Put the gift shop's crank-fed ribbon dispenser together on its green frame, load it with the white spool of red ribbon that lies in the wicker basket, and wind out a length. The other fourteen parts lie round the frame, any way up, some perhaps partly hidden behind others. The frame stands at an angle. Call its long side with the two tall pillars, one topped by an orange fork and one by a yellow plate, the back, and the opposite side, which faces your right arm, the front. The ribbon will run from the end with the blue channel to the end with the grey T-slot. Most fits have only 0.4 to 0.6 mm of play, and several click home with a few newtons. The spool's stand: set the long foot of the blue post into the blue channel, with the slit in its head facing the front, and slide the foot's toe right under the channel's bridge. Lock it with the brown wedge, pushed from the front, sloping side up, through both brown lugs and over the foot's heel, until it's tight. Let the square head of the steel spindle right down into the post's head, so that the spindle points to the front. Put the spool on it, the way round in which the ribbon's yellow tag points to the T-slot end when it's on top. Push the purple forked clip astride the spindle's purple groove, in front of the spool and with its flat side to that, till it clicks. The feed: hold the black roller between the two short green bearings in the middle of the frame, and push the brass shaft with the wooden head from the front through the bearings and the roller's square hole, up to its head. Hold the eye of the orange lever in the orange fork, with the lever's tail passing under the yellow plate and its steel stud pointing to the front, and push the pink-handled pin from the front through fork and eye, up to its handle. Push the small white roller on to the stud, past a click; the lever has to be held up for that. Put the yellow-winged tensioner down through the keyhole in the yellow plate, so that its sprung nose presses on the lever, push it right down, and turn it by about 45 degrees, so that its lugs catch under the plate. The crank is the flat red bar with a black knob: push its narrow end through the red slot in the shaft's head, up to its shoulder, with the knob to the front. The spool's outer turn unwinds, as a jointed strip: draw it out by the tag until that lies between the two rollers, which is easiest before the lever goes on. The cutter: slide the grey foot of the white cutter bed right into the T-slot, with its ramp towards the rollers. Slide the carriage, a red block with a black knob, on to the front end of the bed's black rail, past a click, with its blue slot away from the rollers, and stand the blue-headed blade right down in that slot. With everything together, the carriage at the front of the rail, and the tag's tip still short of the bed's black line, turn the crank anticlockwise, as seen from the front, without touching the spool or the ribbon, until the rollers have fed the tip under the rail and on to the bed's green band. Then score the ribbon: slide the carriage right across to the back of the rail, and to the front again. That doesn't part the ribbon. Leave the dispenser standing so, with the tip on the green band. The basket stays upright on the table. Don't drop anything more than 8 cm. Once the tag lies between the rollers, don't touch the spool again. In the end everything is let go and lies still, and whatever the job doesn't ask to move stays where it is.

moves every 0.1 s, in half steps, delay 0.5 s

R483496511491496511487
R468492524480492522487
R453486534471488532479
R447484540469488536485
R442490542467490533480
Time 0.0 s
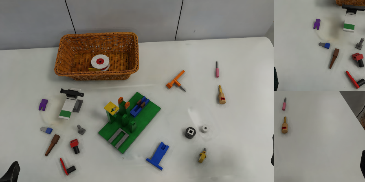C559 R590613288521550584598493480100 L427615274493555583600502507100

R440496543465492533486
R436504545463492531480
R434510545463494531486
R432520543462496529489
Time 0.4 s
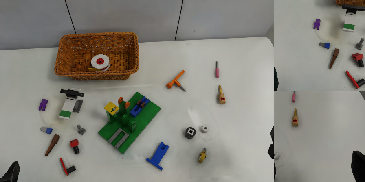C559 R585612291511561578599502485077 L427615274493555583600502507100

R431528541460498527495
R427534536458500525500
R427538534458502523500
R448526524473502516500
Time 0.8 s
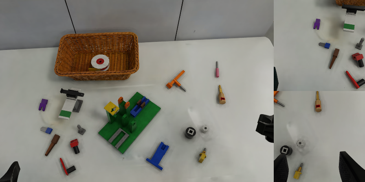C559 R576612298495576564598517488050 L427615274493555583600502507100

R446528522473504514500
R440534523469504514500
R448526522475504512500
R446532520475504510500
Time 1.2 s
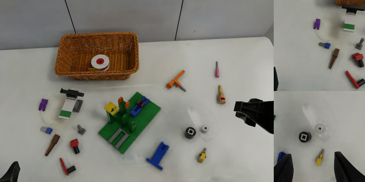C559 R565618304483588544595527483043 L427615274493555583600502507100

R438540517471504510500
R447534516475504508500
R445538512473508508500
R439544509469508506500
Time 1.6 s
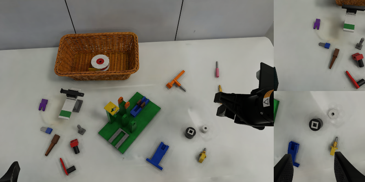C559 R556624307477594527592530475043 L427615274493555583600502507100

R445540508474508504500
R444546503472508504500
R442552499470510502500
R446548500474508500500
